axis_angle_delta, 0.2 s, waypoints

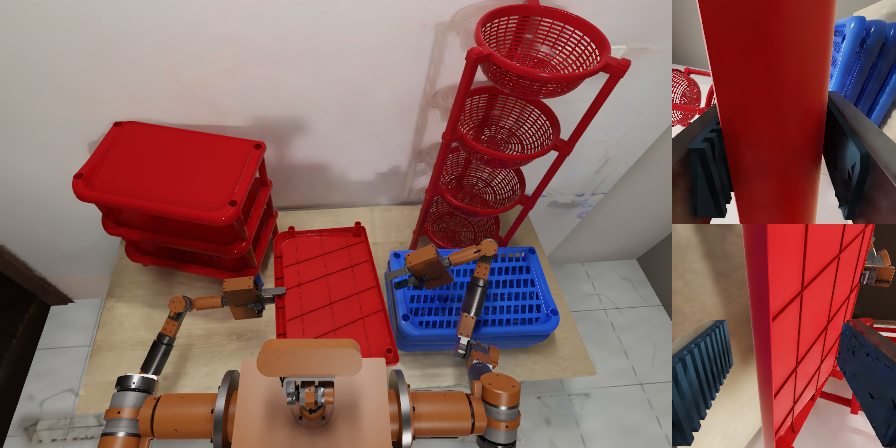R 406 -229 350, -10 85 -52, 8 53 84, 52. L 373 114 320, 9 -99 5, -18 -7 -98, 32. Camera -127 -26 1444, 56 -2 -83, -1 -100 2

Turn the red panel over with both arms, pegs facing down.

right position: -0.3 0.0 0.3; rotation: 0.97 0.24 -0.05 10.4; gripper: 5.9
left position: -0.2 0.2 1.1; rotation: -0.82 -0.49 0.30 0.6; gripper: 0.0
